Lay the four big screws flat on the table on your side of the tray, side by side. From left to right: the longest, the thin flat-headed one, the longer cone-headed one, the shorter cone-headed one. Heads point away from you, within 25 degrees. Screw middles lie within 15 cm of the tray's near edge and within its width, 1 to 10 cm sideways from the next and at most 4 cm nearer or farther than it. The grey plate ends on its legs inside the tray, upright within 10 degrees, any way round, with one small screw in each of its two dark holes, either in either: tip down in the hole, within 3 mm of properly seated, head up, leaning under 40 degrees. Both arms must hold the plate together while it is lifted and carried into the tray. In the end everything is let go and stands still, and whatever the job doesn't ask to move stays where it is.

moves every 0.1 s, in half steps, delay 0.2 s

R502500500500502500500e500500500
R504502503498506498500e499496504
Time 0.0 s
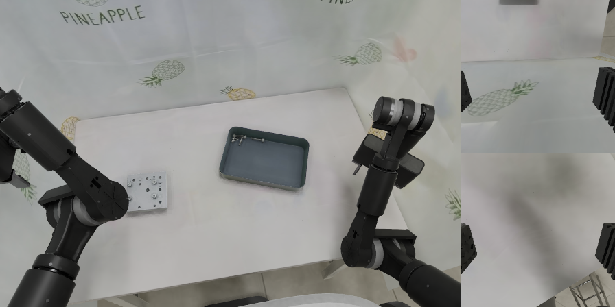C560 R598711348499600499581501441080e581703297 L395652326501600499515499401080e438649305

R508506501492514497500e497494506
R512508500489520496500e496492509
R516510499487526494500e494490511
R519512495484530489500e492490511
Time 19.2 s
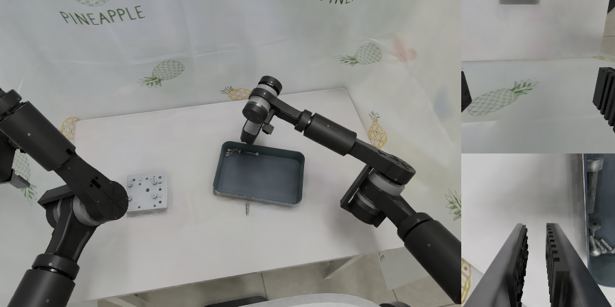C560 R517721395491597521458515411012e591670331 L395652326501600499515499401080e438649305

hold
R511498484496498497488
R524498470491496494488
R538498448479492490500
R555500433470490487500
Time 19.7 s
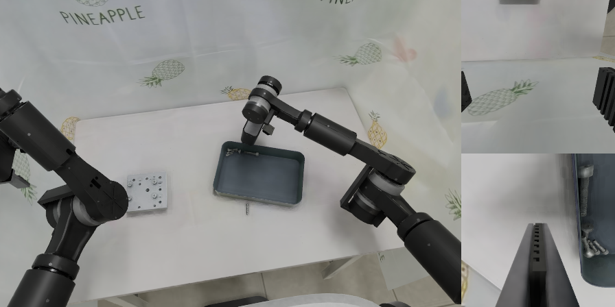C560 R519720392493598517460513409000e592670331 L395652326501600499515499401080e438649305

R544514449479494490500e508522489
R531532465489498496500e507534481
R512546476492498499500
R505550497
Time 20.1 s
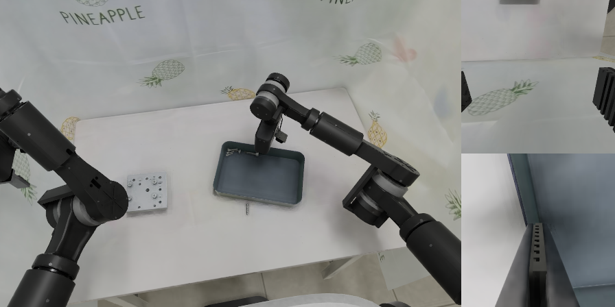C560 R528724380500600501464501407000e594673330 L395652326501600499515499401080e438649305

R506532511
R511510520
R512500524
R510500524
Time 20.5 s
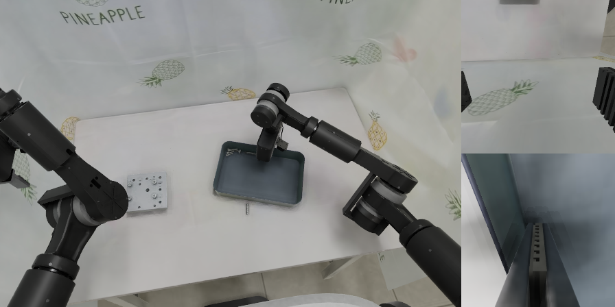C560 R530730381500600500465500406000e594675328 L395652326501600499515499401080e438649305

R510500524e490496500
R512498526e490496500
R508500524
R508500524
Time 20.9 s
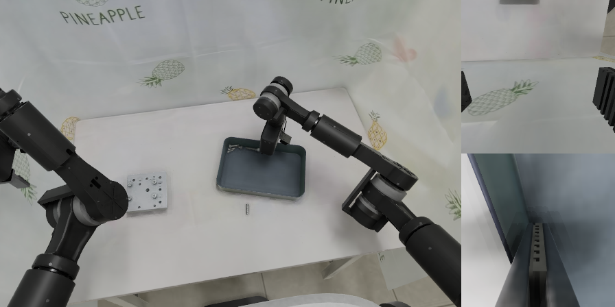C560 R533731387501600500465500406000e594674329 L395652326501600499515499401080e438649305

R510498524
R510498524
R508498522
R509500520
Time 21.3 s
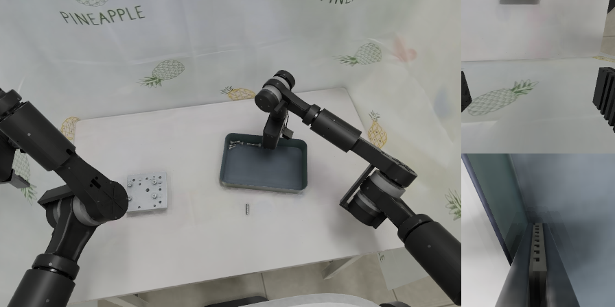C560 R535731392500600500465500406000e592671331 L395652326501600499515499401080e438649305

R505500515
R503498509
R500484500
R499470496
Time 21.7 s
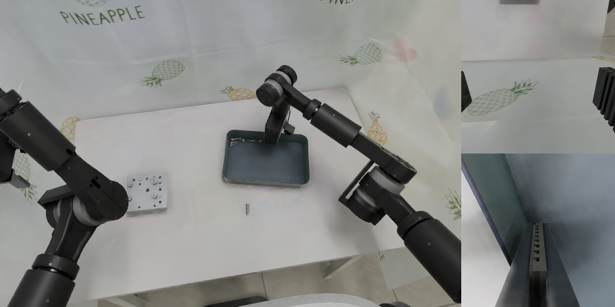C560 R536731395500600500465500406000e592669332 L395652326501600499515499401080e438649305

R498460498
R498454500e495492503
R498464502e492496501
R496478499
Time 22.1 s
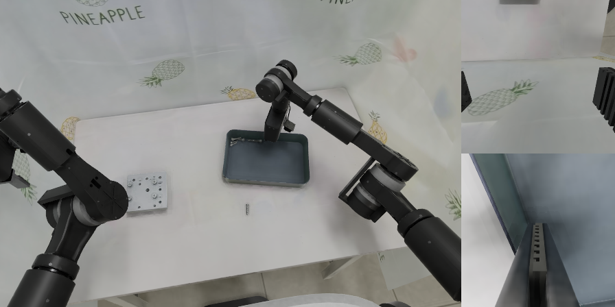C560 R536723395501600500465500406000e592668332 L395652326501600499515499401080e438649305

R498486500
R500492502
R500496500
hold
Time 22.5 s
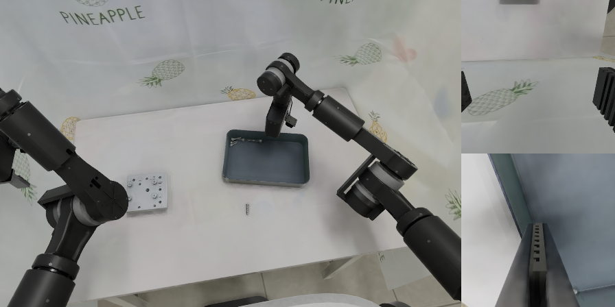C560 R535720395500600500465500406000e591667333 L395652326501600499515499401080e438649305

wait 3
R495502503499516504500
R489504504501532508500
R486506501500548510500
R482508501498558512500
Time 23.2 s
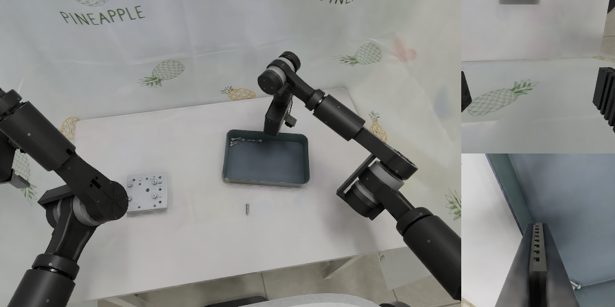C560 R534719395498600500453499411000e591668332 L395652326501600499515499401080e438649305

R481508503496560513500
R483508503495562515500
R484508501493562515500
R484510499491562515500
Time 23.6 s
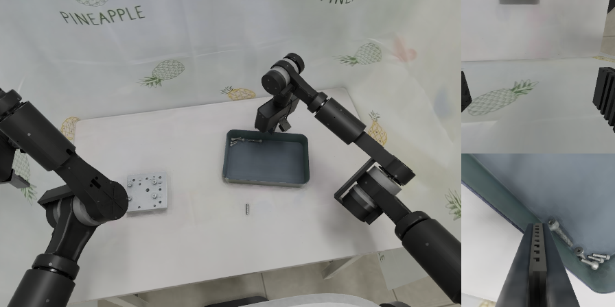C560 R531721396488599502418492443000e591671331 L395652326501600499515499401080e438649305

R484508501489560514500
R484508501489558514500
R486506501490548512500
R488506500490536510500
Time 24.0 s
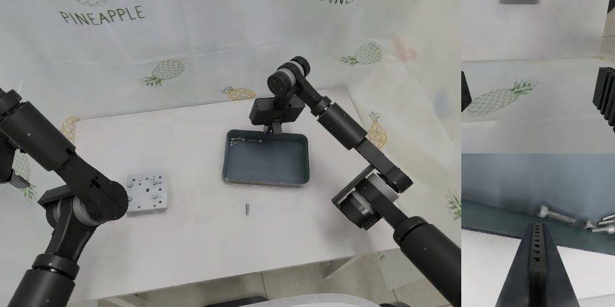C560 R528722397479598503403480489000e591675328 L395652326501600499515499401080e438649305

R490504500495526507500
R492504501497516506500
R494504499497510504500
R498502500498506502500
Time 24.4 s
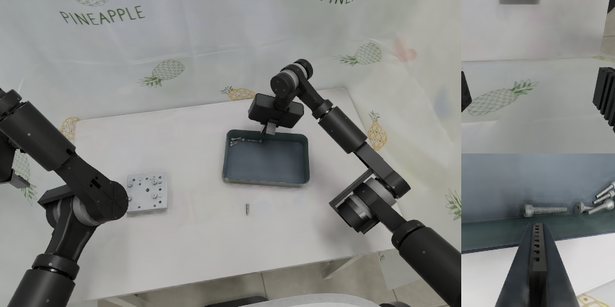C560 R525723397474596504404474510000e590677327 L395652326501600499515499401080e438649305

Re509494506
Re509494506
R504502503
hold
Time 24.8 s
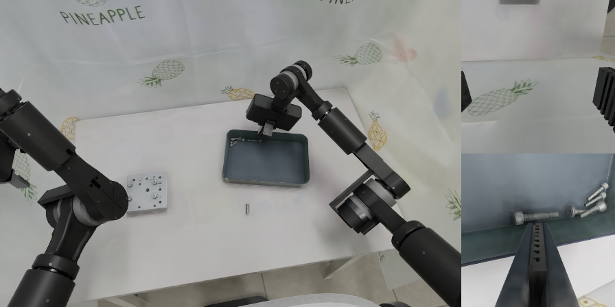C560 R524724396473596503405473513000e590678326 L395652326501600499515499401080e438649305

hold
hold
hold
hold
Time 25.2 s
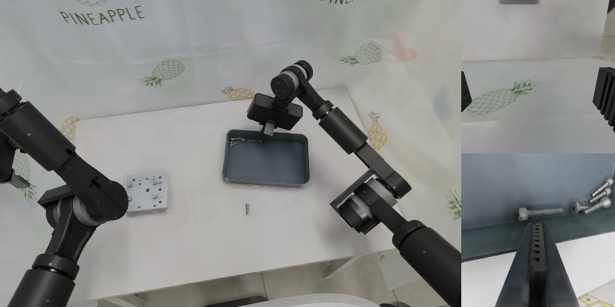C560 R524724397473596503405473513000e591678327 L395652326501600499515499401080e438649305

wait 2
R495510491
R491518484
R490532490
R488540498
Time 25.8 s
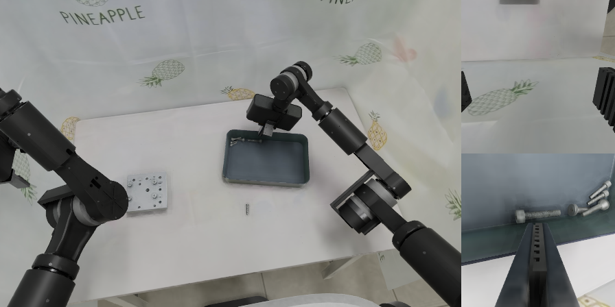C560 R524725396473596503405473513000e591678326 L395652326501600499515499401080e438649305

R492534501
R494524501
R496514499
R498510500
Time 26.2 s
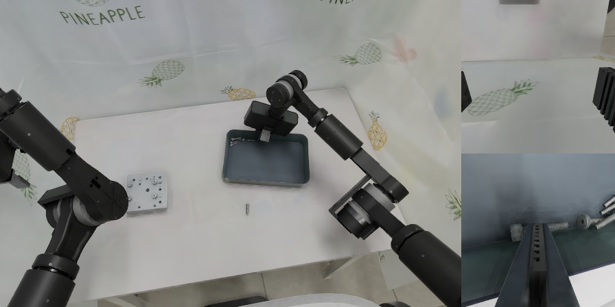C560 R522732396473596504405472513000e590680325 L395652326501600499515499401080e438649305

R500508498e511496506
R504508499e515496507
R512508502
R508508501
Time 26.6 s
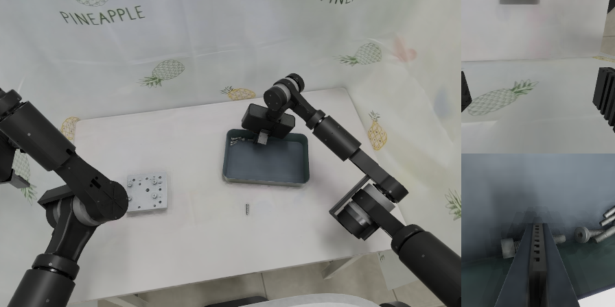C560 R521733395472596503405472513000e590680325 L395652326501600499515499401080e438649305

R504506501
hold
R502502488
R500502480
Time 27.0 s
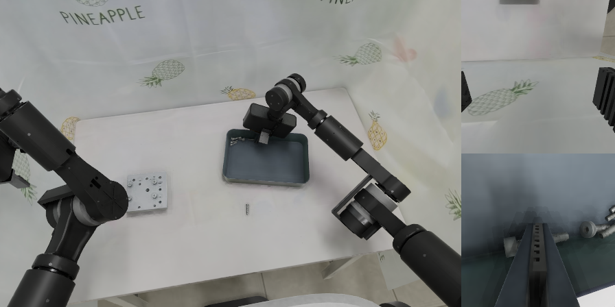C560 R521733396472596504405472513000e591680324 L395652326501600499515499401080e438649305

R496504475
R497504473
R499504473
R498504475
